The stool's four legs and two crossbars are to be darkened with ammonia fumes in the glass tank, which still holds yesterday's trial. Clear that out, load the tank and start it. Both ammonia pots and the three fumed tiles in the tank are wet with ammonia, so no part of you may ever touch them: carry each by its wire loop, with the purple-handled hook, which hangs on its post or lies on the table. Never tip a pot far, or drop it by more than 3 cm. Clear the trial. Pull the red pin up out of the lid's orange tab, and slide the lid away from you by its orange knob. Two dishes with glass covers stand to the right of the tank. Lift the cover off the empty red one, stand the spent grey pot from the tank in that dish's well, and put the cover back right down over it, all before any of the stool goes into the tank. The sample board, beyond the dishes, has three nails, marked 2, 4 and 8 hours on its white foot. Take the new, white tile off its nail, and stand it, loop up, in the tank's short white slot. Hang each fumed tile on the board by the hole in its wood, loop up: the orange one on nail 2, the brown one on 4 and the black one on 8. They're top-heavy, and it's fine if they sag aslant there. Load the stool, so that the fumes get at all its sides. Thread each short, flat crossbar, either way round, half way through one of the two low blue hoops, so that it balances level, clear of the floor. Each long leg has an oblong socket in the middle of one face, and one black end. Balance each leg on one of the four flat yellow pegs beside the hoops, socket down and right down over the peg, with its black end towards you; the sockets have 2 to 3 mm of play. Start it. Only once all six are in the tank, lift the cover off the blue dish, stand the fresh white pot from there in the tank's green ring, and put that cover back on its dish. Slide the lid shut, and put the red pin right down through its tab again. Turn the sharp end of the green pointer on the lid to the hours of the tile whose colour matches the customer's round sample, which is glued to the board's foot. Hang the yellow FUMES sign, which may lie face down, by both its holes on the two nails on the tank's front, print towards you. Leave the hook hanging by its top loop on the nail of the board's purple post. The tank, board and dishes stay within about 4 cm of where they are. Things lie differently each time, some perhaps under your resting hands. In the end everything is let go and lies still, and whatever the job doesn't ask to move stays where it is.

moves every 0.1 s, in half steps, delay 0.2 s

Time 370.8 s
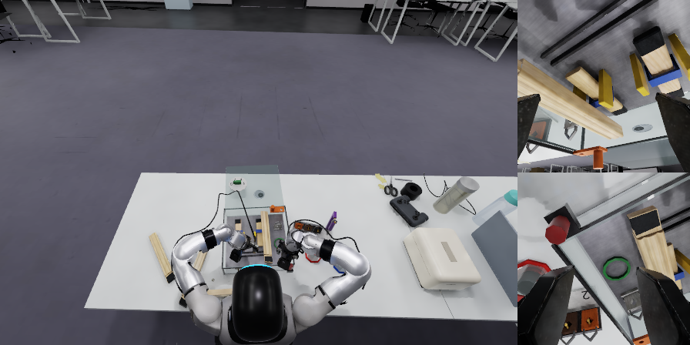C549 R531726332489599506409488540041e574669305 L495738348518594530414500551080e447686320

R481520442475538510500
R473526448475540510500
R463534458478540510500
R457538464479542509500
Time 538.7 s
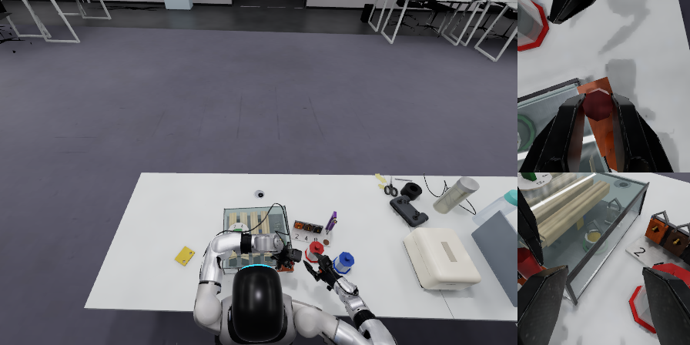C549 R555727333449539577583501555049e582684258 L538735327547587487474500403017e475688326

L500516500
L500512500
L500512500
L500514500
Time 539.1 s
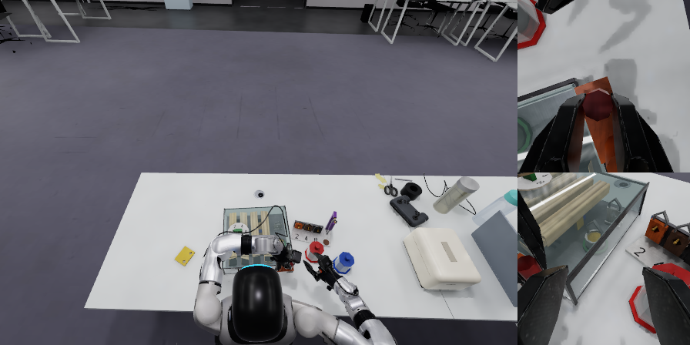C549 R555727333449539577583501555049e582684258 L538737326547587487474500403017e475690326

L500514500
L500508500
L500504500
L498504499
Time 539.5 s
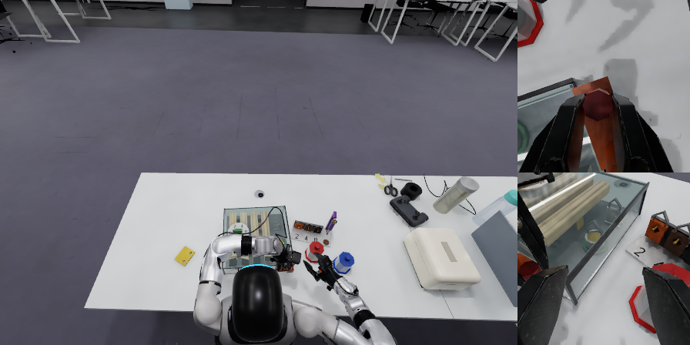C549 R555727333449539577583501555049e582684258 L538739326547587487474500403017e475691326

L498504499
L498504499
L498504499
L498504499
L498504499
L500500500
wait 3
L500500497500500500524
L500500497500500500524
L501498498498502499518
hold
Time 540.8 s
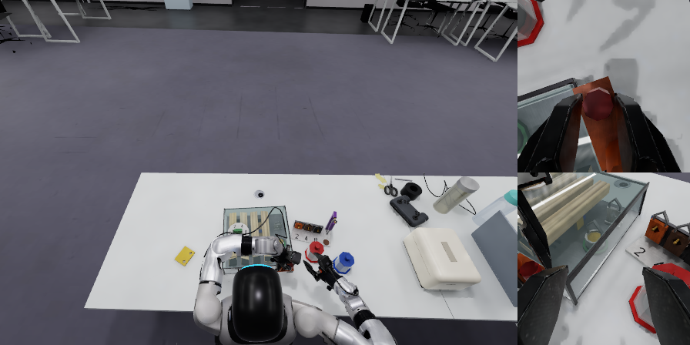C549 R555727333449539577583501555049e582684258 L538739327547588488474500403029e475691326

hold
L500498503
hold
hold
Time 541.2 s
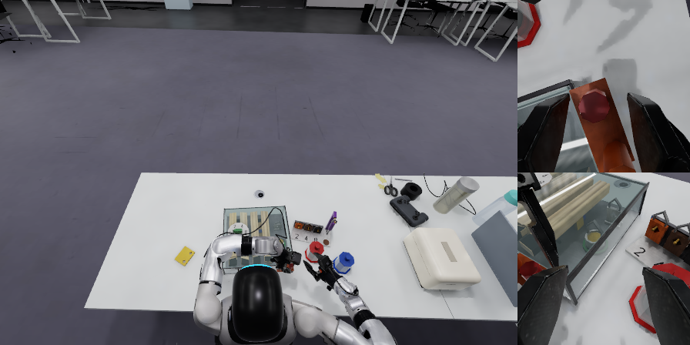C549 R555727333449539577583501555049e582684258 L539739326547587487473500404040e475691326

hold
L490482505
L482464506
L476452503
L475450495
L485468493
L495486490
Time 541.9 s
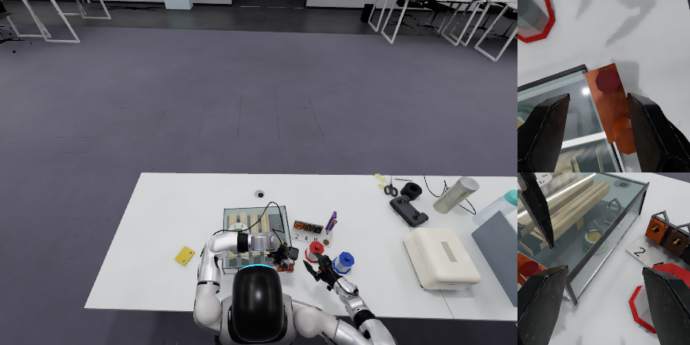C549 R555727333449539577583501555049e582684258 L535733329547587489475502403040e472687326

L501498490
L499500492
L501500493
L500500494
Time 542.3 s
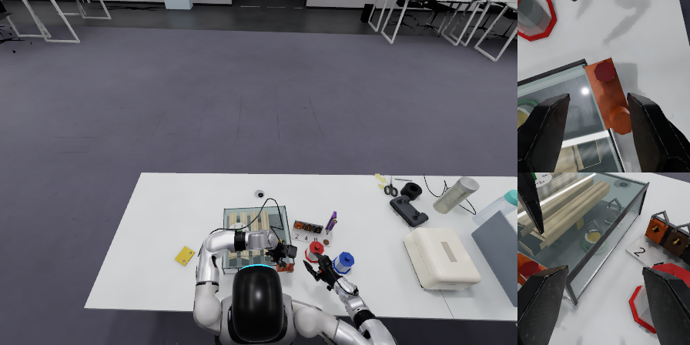C549 R555727333449539577583501555049e582684258 L534730329547587489474501403040e471685326

hold
hold
hold
hold
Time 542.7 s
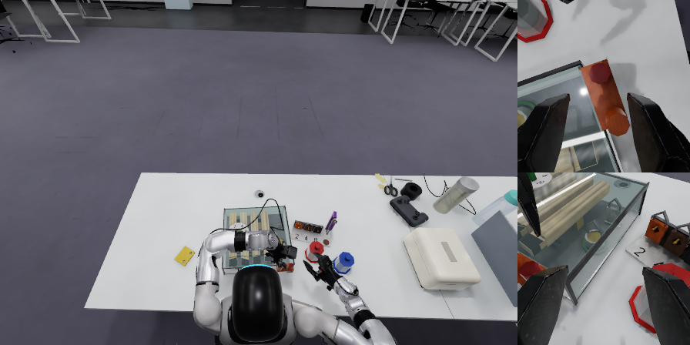C549 R555727333449539577583501555049e582684258 L534730328547587487474500404040e470685326

R528490508 L480500514504486498523
R555482513 L459500526510472495523
R556482514 L461500522508474497512
R533488507 L456500520510474495500
R512494502 L447500528511468493500
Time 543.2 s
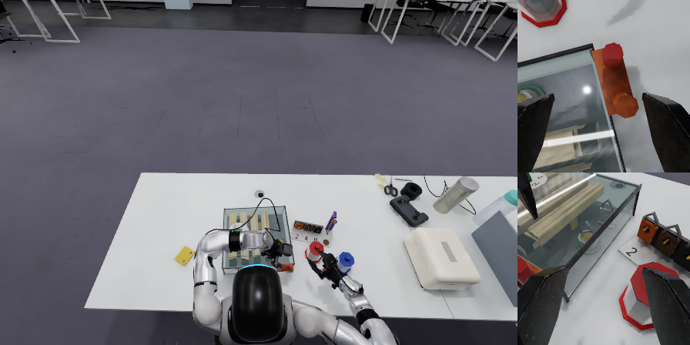C549 R560725334449539577583500555049e582684258 L529730331550587495484504401062e466687325

R504498501 L436500532512460492500
L438498529512462492500
L443496527511462491500
L447496528512462489500
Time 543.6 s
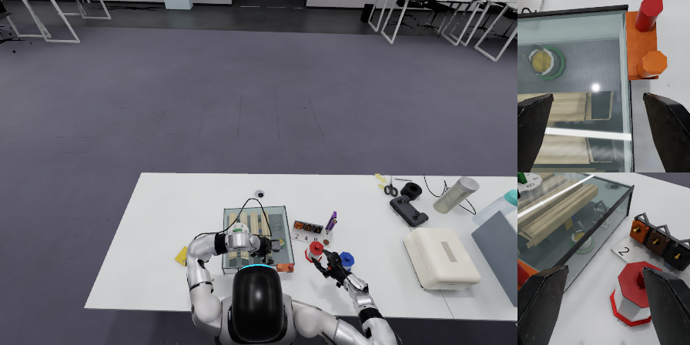C549 R562724335449539577583500555049e582684258 L519731337552584512507510401062e456692323

L452496525510462488500e451508474
L455496525510462488500e455504472
L463498521509460487500
L467504517506462487500
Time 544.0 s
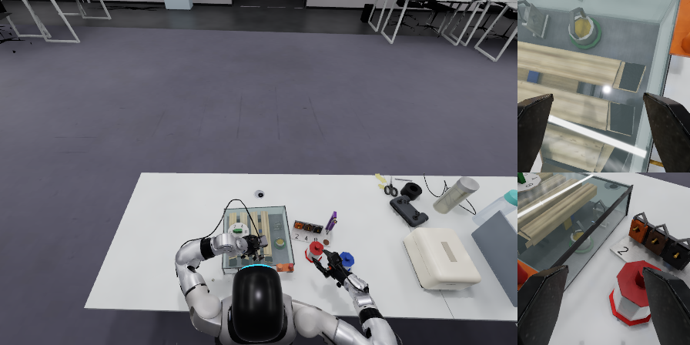C549 R563724335449539577583500555049e582684258 L508730343551580532532516407062e446696319

L470498519508460488500
L472498521508460488500
L475498520507458485500
L473500519507458485500
